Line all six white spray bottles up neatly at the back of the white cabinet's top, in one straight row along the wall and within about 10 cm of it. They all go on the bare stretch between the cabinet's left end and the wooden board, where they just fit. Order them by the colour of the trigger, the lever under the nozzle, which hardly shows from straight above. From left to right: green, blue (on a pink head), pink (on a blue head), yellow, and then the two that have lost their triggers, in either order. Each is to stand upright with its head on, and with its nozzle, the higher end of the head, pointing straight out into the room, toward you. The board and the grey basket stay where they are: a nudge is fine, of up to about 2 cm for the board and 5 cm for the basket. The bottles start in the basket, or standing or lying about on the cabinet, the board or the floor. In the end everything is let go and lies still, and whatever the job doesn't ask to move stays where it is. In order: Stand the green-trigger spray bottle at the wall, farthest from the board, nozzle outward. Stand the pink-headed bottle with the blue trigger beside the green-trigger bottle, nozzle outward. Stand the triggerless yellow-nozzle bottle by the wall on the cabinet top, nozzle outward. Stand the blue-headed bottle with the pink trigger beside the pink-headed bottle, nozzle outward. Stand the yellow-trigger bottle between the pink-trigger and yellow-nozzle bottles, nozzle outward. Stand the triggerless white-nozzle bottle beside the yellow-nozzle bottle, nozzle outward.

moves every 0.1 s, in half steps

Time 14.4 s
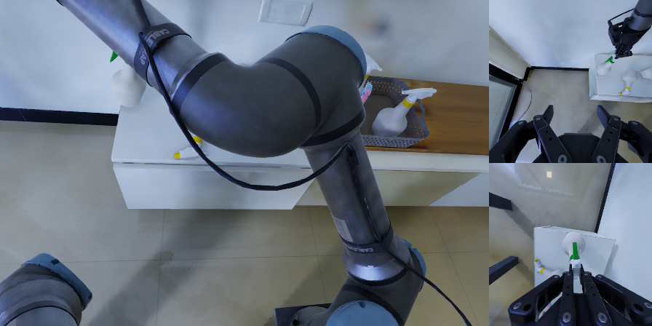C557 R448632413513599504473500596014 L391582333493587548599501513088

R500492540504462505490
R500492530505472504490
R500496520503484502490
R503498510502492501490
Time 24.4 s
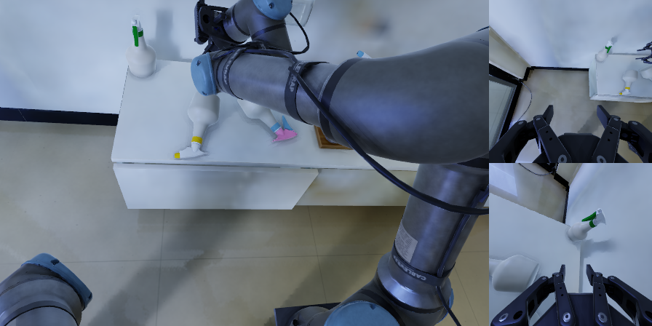C557 R490642430452577542485446583048 L391582333493587548599501513088

hold
hold
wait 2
R511504498498504503500
R542518497493514512500
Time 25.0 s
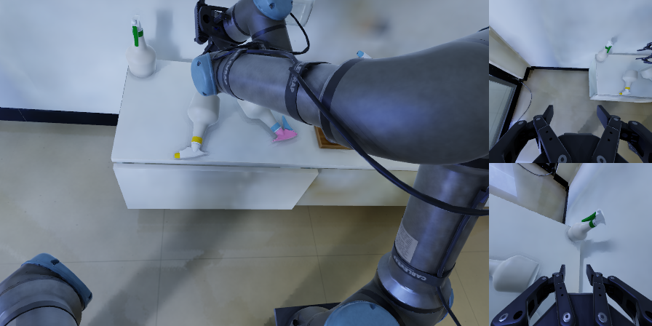C557 R490642430452577542485446583048 L391582333493587548599501513088

R588536494486528525500
R629550485479540537500
R657556468475550546500
R674556449473554552500
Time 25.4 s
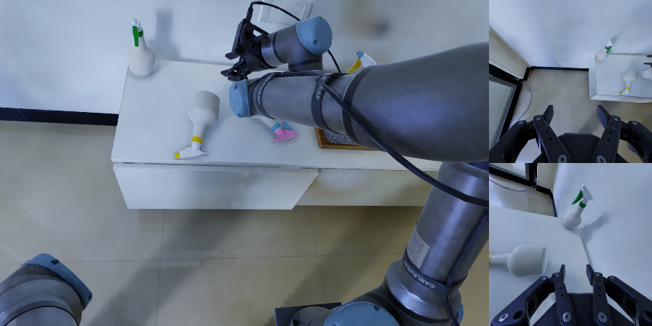C557 R514650425445570546521458588048 L391582333493587548599501513088

R677552428472556554500
R669542412472554554500
R649530402474548551500
R622518405478540546500
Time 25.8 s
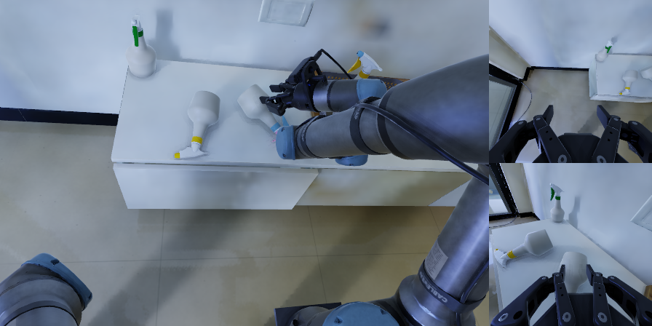C557 R541657412440560553556483581048 L391582333493587548599501513088

R590510420483530535500
R555506447489520522500
R525504477496508509500
R506502495
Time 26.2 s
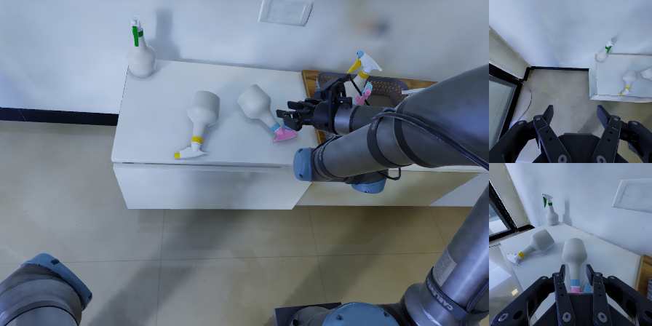C557 R553658401439554558569500573048 L391582333493587548599501513088

hold
hold
hold
R502514501500500500513
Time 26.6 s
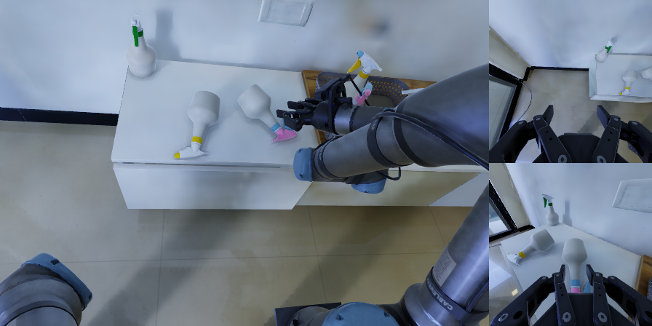C557 R553658401439554558568500573048 L391582333493587548599501513088

R502524501500500500513
R502534501500500500513
R500534500
R500530500
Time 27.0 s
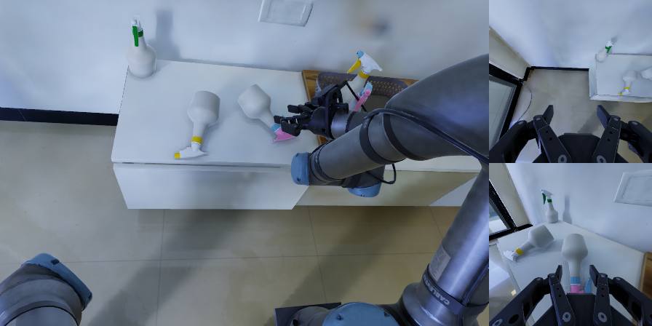C557 R553663401439554558568500573061 L391582333493587548599501513088

R499528502
R499530502
R499534502
R499534502
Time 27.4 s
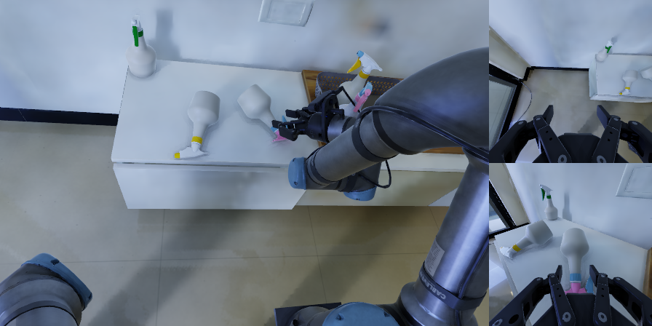C557 R553669401439554558568500573061 L391582333493587548599501513088

R499528502
R492522507
R485518514
R478520519
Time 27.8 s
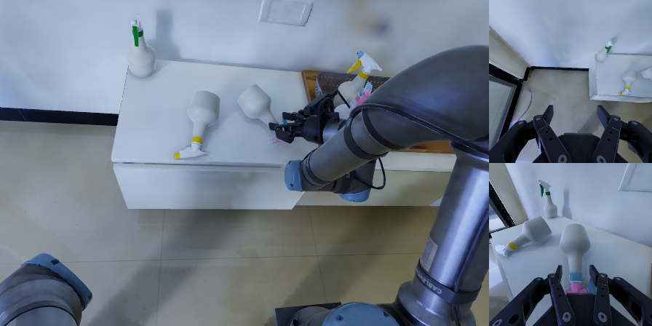C557 R551673402439554558568500573061 L391582333493587548599501513088

R480518520
R482518517
R484514515
R485514514
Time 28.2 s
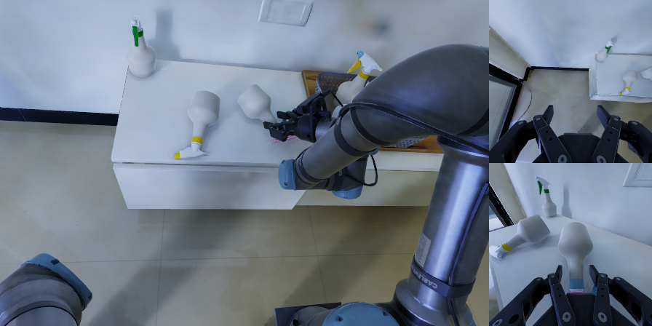C557 R548676406439554558568500573061 L391582333493587548599501513088

R486512512
R487512510
R491508508
R492506507
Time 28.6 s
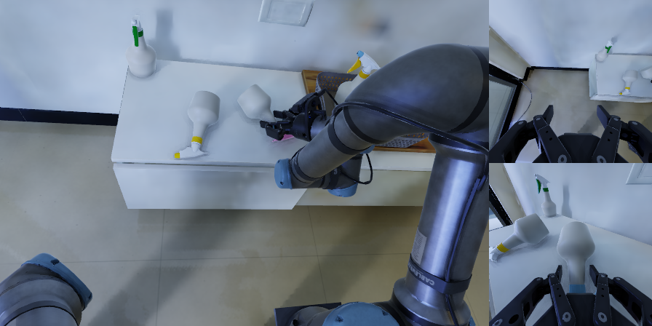C557 R546677407439554558568500573061 L391582333493587548599501513088

R494506505
R495506504498500499460
R499504502500500500460
R500502500500500500460
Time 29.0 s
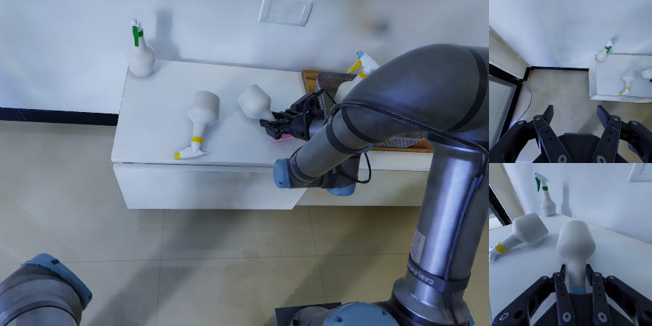C557 R545678408439554558568500573041 L391582333493587548599501513088

R499498502500500500460
R500500500499500502463
R500500500500500500463
R500500500500500500463
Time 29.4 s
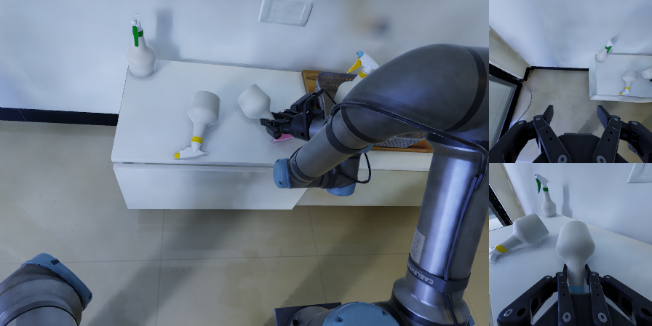C557 R545678408439554558568500573037 L391582333493587548599501513088

hold
hold
hold
hold
R500488500
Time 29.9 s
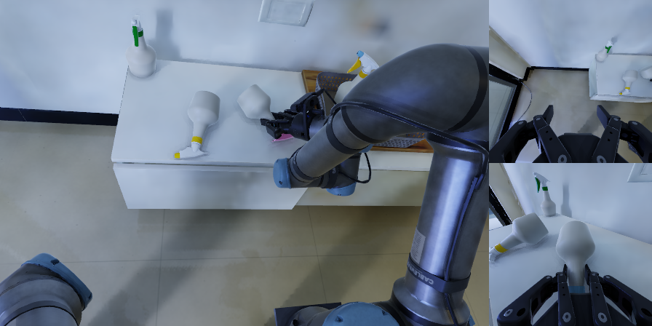C557 R545678408439554557568500573037 L391582333493587548599501513088

R500476500
R500466500
R500466500
R500478500
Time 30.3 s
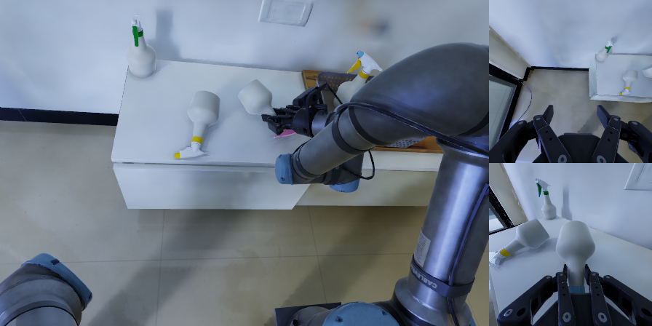C557 R545673408439554557568500573037 L391582333493587548599501513088

R500490500
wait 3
R497500500
R494500505496502505490
R488498513491506508490
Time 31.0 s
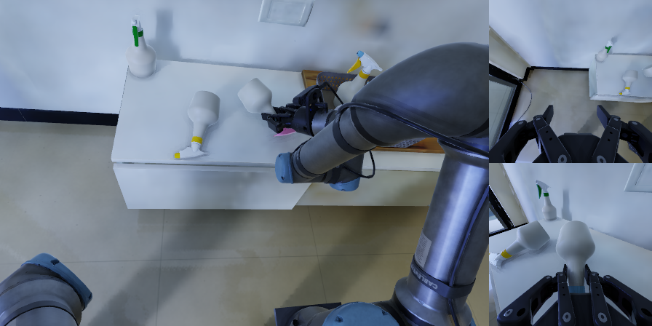C557 R545672409438554557569502572037 L391582333493587548599501513088

R482498521485510514490
R474500528479512514490
R469498534476514519490
R461498538472516521490
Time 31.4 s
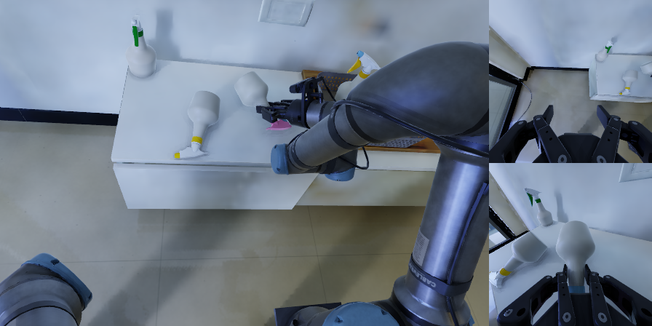C557 R541672413438555555573515567037 L391582333493587548599501513088

R457496540466518525490
R452494544463520525490
R448492546459522527490
R441490548458524529490
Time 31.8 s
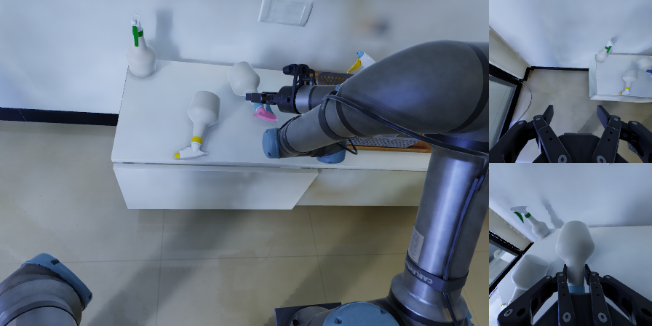C557 R531670422435557550576544548037 L391582333493587548599501513088

R437488547455526529490
R435486546454526528490
R433484545452526527490
R433480542452528527490
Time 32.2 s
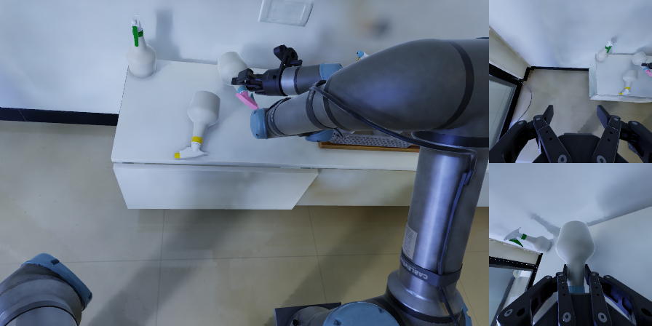C557 R519667430432559544571567519037 L391582333493587548599501513088

R430478540451528525490
R431478535452528524490
R431478535452526524490
R433478529453526522490
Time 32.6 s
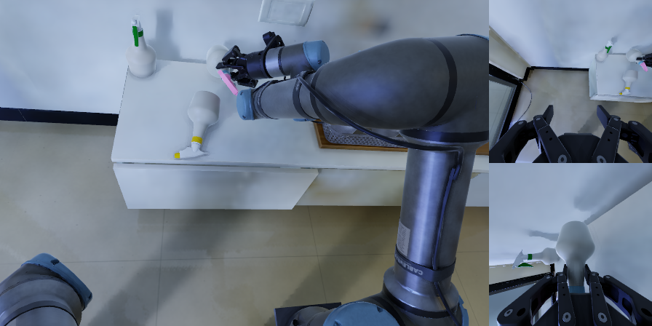C557 R506662437430561538560578484037 L391582333493587548599501513088

R435476526456526519490
R439476521458524516490
R444478521461522515490
R448478519464520515490
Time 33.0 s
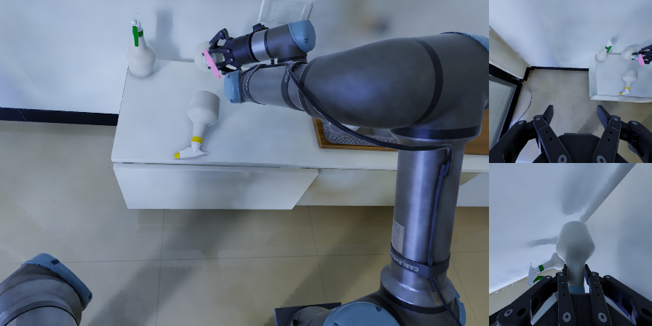C557 R497658440429563532549577458037 L391582333493587548599501513088

R455482513469518511490
R460484510473516509490
R468488509478512506490
R475492506484510505490
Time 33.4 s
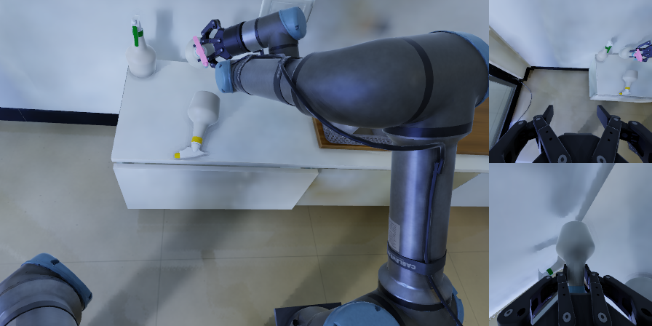C557 R489654442428564528538570439037 L391582333493587548599501513088

R485496504490504503490
R494500501494502501490
hold
hold
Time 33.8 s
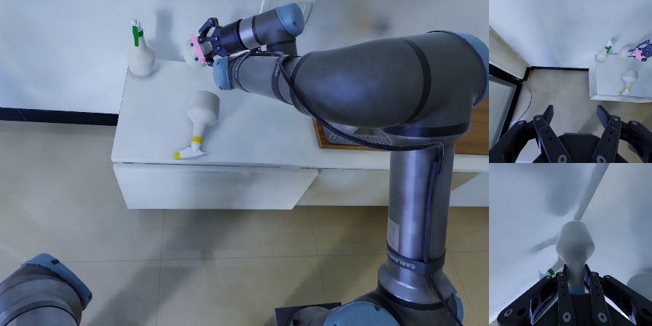C557 R487654442428564527537568436037 L391582333493587548599501513088

hold
hold
R498500503496502502490
R490502510486506505490
R480506517472514507490
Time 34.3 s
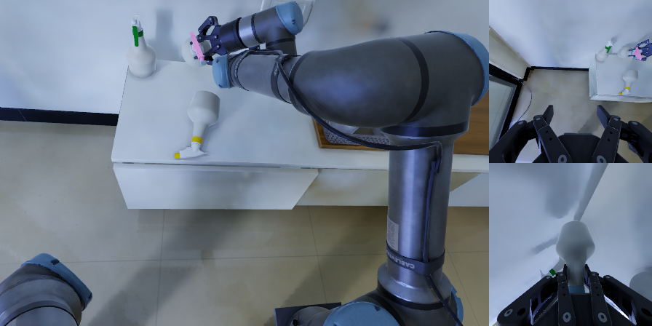C557 R486653444428564525534565432037 L391582333493587548599501513088

R472510524460520510490
R463512525449524511490
R459512527442526514490
R458510526438528513490
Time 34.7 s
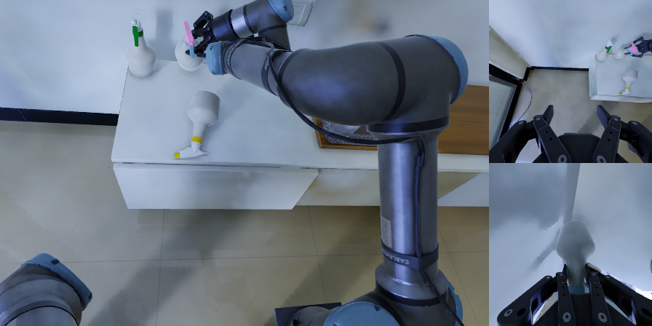C557 R480654449426565516518542411037 L391582333493587548599501513088

R460508523437528510490
R464506518441528508490
R469504514448524506490
R474504511459518504490
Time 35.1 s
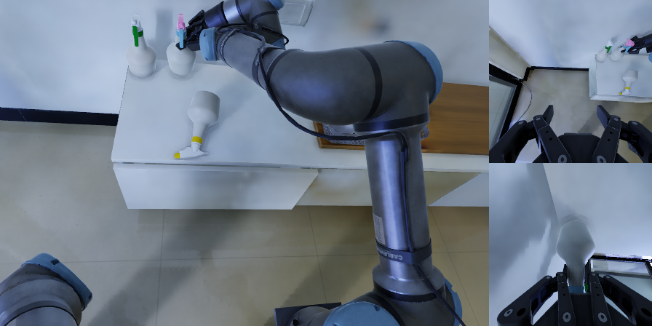C557 R474655452424565505500508400037 L391582333493587548599501513088

R482504507475510503490
R492506501489506502490
R498504499
R498504499
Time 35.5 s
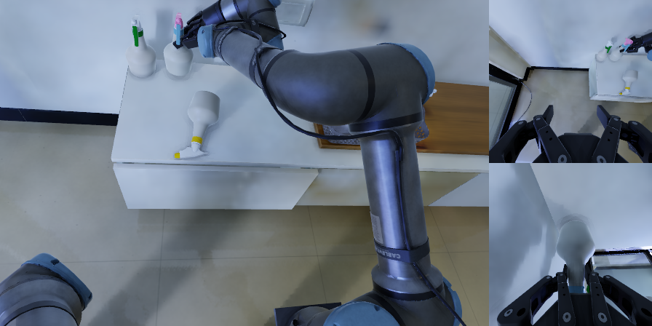C557 R472655453424565503496500400036 L391582333493587548599501513088

hold
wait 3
R491510498
R483518500
R478520499
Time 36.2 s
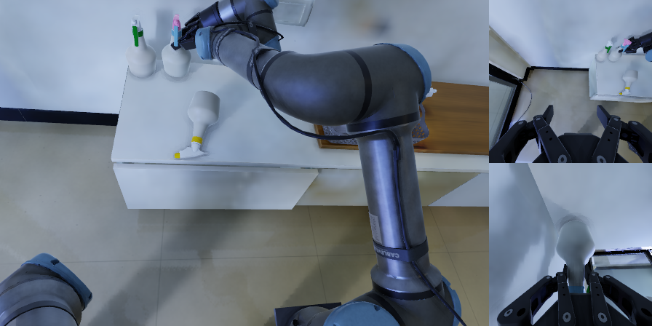C557 R470657453424565503496500400036 L391582333493587548599501513088

R487516500
R496510499
R500508500
R500506500
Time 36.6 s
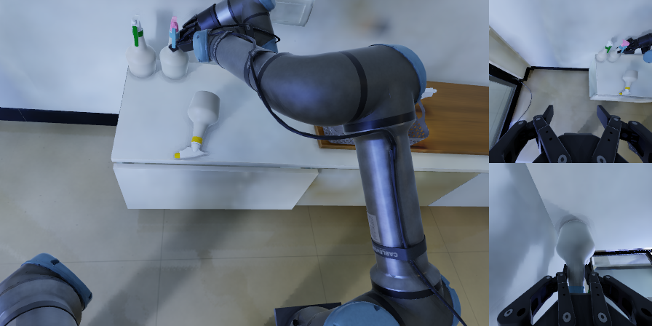C557 R469658453424565503496500400036 L391582333493587548599501513088

R500506500500500500525
R500506500500500500525
R500504500500500500525
R501504498500500500520
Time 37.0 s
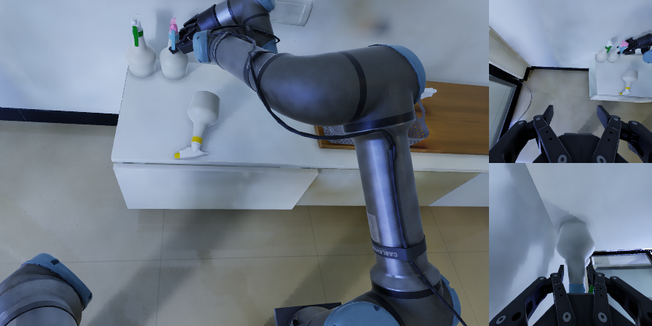C557 R469659453424565503496500400057 L391582333493587548599501513088

R501502498500500500508
hold
hold
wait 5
R509490502
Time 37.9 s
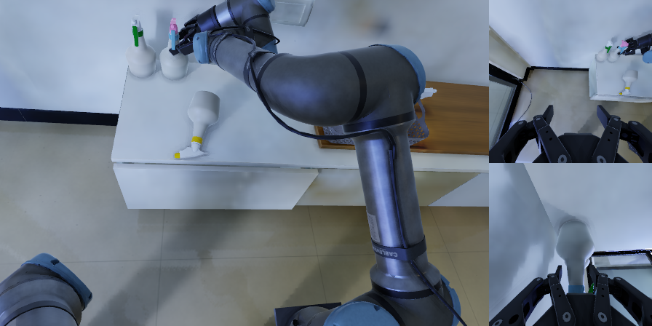C557 R469659452424565503496500400061 L391582333493587548599501513088

R519484502
R527478501
R528478499
R527478498
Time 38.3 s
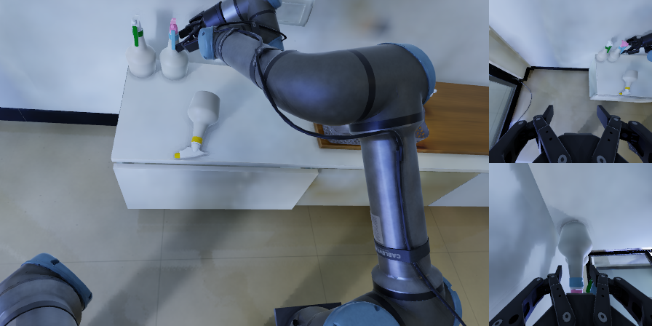C557 R473655452424565503496500400061 L391582333493587548599501513088

R527478498
R526480499
R526480499
R518476499
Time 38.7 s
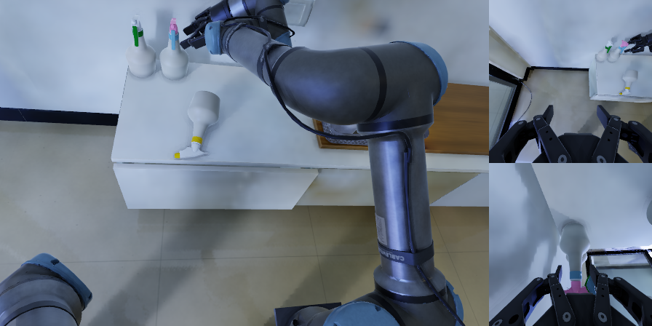C557 R477652452424565503496500400061 L391582333493587548599501513088

R514472498
R508468499
R509472502
R504482501
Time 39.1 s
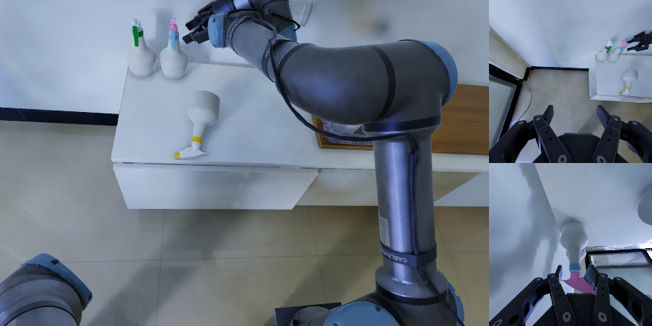C557 R479647452424565503496500400061 L391582333493587548599501513088

R504494501
hold
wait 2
R499502494501498496500
R493508480502496487500
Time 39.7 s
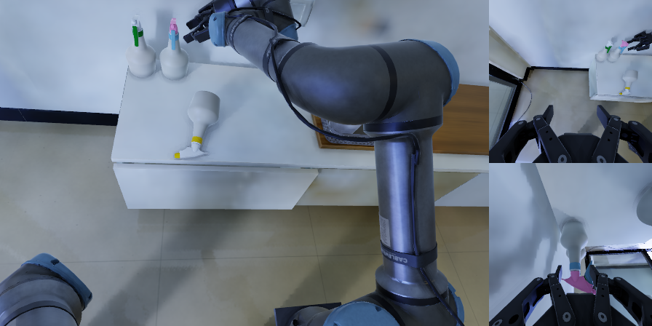C557 R479647452425566503497501400061 L391582333493587548599501513088

R485516456507494475500
R482522434512490464500
R488526416517486455500
R499526402517482448500
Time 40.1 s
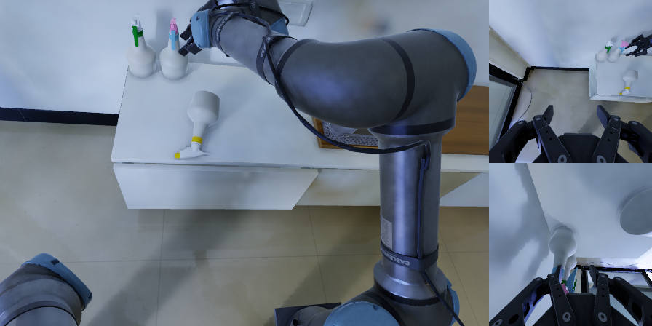C557 R477651439442581504505508400061 L391582333493587548599501513088

R515522394518478446500
R528516393518476446500
R538510403517476450500
R538504416517478455500
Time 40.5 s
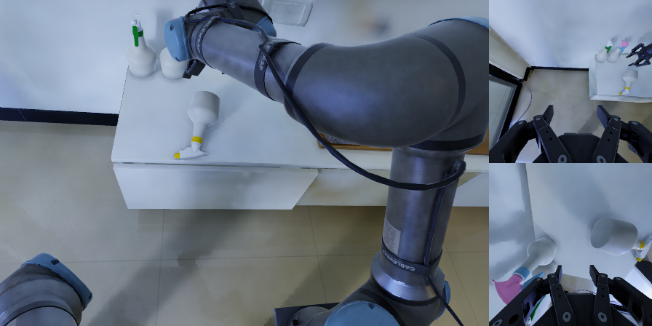C557 R483654421471595508523515404061 L391582333493587548599501513088

R537500435512480464500
R524500458507486478500
R512500481503494490500
R501502496
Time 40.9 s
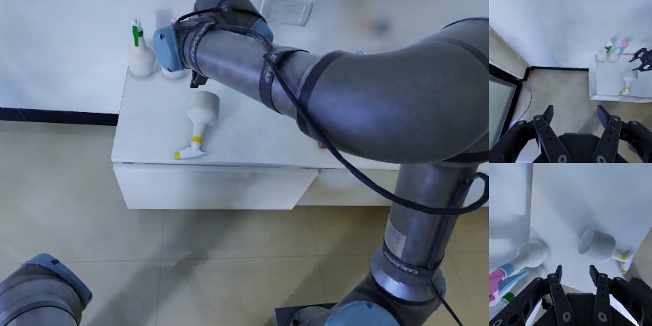C557 R487653414483598511532516407061 L391582333493587548599501513088

hold
hold
hold
R498504493502496497500
R498514476507484488500
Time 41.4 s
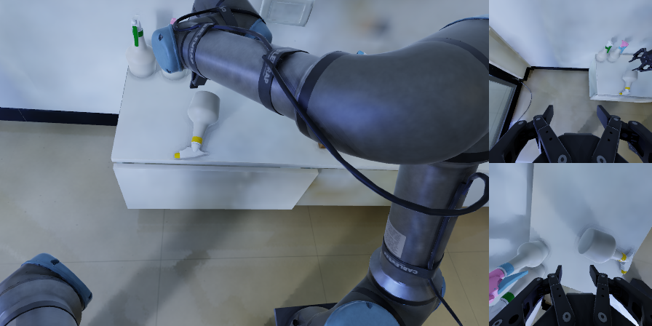C557 R487654413485598511534516407061 L391582333493587548599501513088

R501526453512468474500
R503532432517450460500
R508532420520438450500
R511526416523428443500
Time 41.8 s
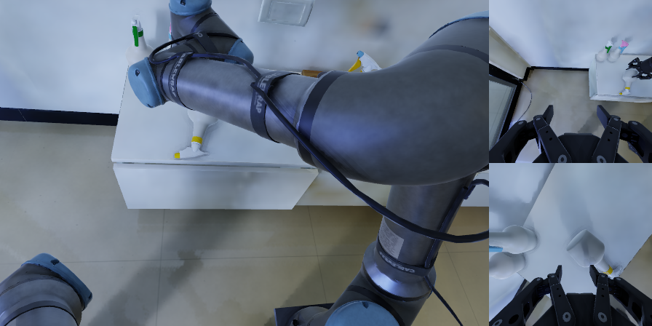C557 R488660401505598521565512425061 L391582333493587548599501513088

R517516418523426440500
R520504424521424438500
R518494436521430443500
R515488446519438449500
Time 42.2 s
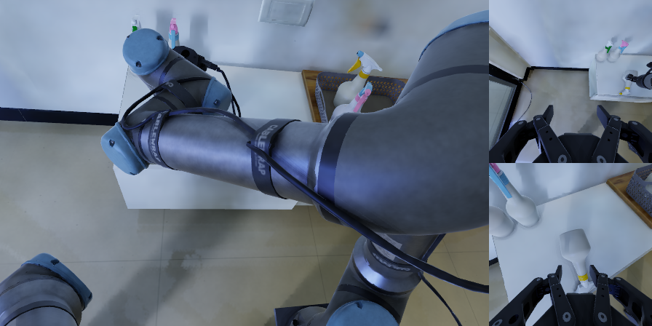C557 R491660388527587542592489463061 L391582333493587548599501513088

R512486461516452459500
R505488476509470472500
R502494491504488488500
hold
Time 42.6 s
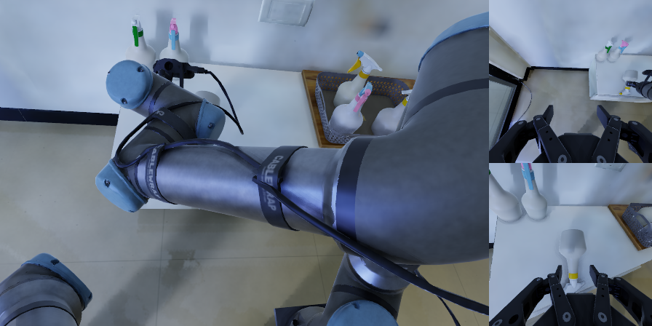C557 R492659384531580551595476479061 L391582333493587548599501513088

hold
hold
hold
R503512500
R506524499500498500500
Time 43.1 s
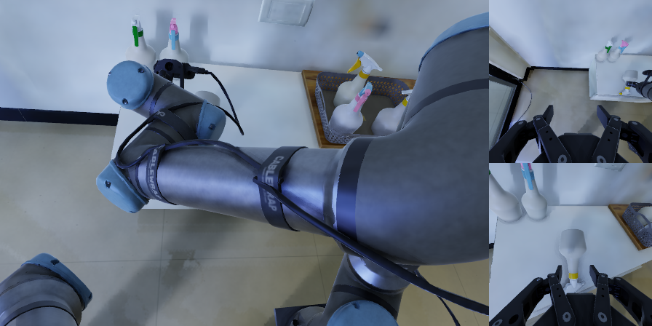C557 R492660384531580552595477479061 L391582333493587548599501513088

R506534499
R506536499
R504534501
R504534501498498499500
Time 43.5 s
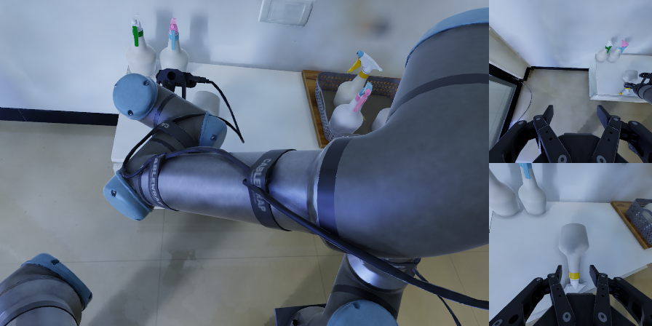C557 R493665384531580552595477479061 L391582333493587548599501513088

R504534501
R504530501
R508528506
R509526512
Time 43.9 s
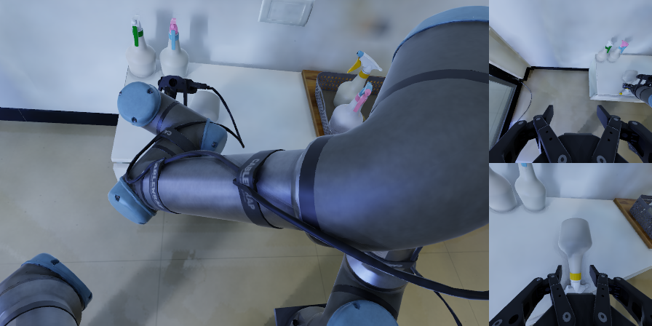C557 R493670384530580552595476480061 L391582333493587548599501513088

R511528516
R510528517
R511526516
R509524514
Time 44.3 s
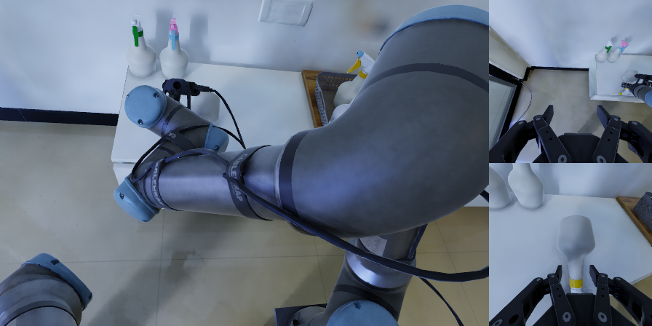C557 R495674387530580552595476480061 L391582333493587548599501513088

R509520512
R507520510
R507518510
R505514506
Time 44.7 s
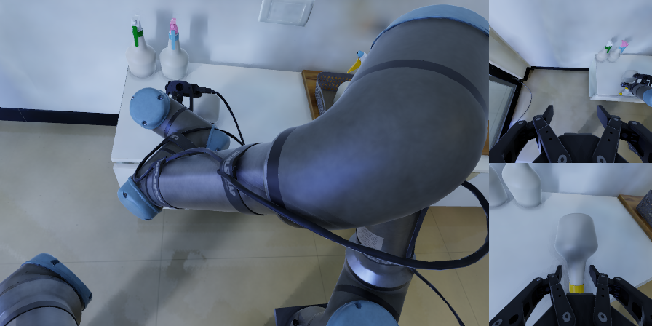C557 R496678389530580552595476480061 L391582333493587548599501513088

R505510506
R504510505
R502508504500500500460
R502504501500500500460
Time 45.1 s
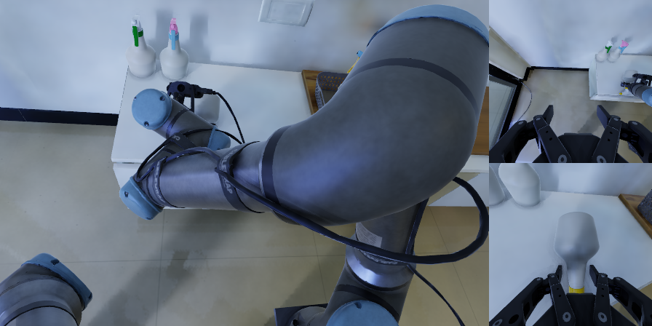C557 R497679390531580552595476480061 L391582333493587548599501513088

R500502500500500500460
R500502500500500500460
R500502500500500500463
R500502500500500500463
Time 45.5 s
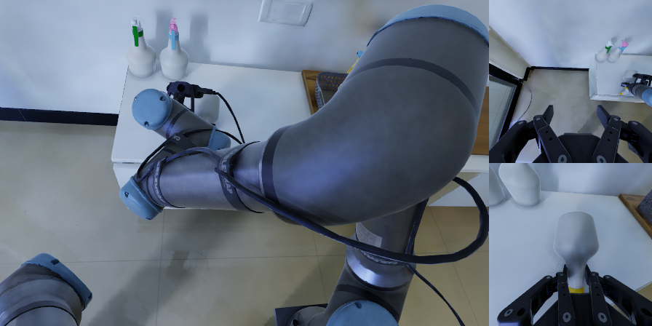C557 R497679390530580552595477480036 L391582333493587548599501513088

R500502500500500500463
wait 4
R500488500
R500476500
R500466500
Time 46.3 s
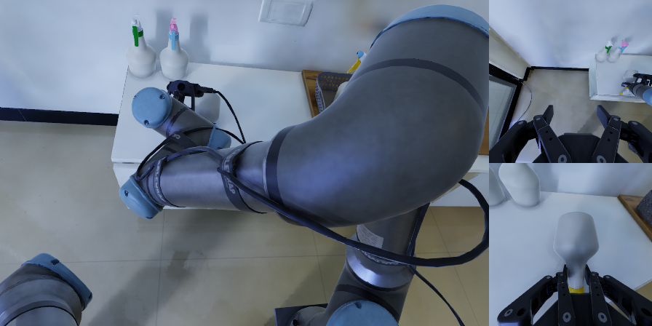C557 R497677390531580551595476480036 L391582333493587548599501513088

R499462502
R497474500
R496484502
R496494502
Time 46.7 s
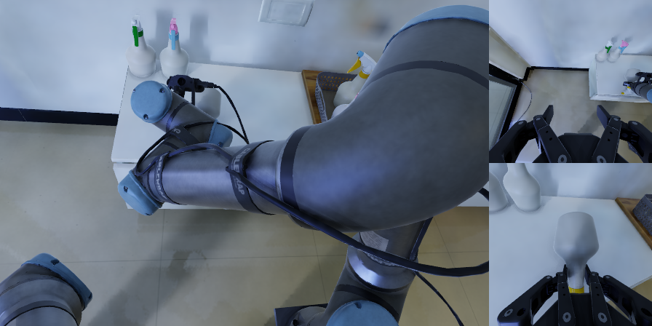C557 R497674390531580552595476480036 L391582333493587548599501513088

R496496502
R499496502
R499496502
R499496502
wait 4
R502498504500498497490
R508496516500494490490
R520494533497490478490
